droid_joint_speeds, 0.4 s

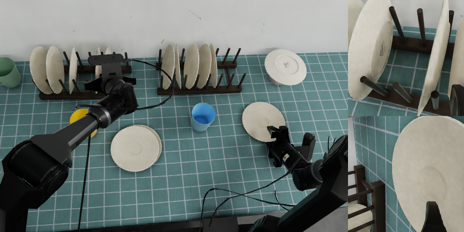R joints -44 116 -26 -51 -51 94, 321 -432 30, 79 5 -61, -61 -5 -79, 47. L joints -38 122 -94 58 53 -80, 492 99 140, 71 26 -66, 21 -97 -16, 4. Camera -1 -6 910, 42 -11 -90, -7 -99 9

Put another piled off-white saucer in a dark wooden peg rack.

[0.00, 0.00, 0.00, 0.01, -0.03, 0.00, 0.58, 0.00, 0.00, 0.00, 0.00, 0.01, 0.00, 1.00]
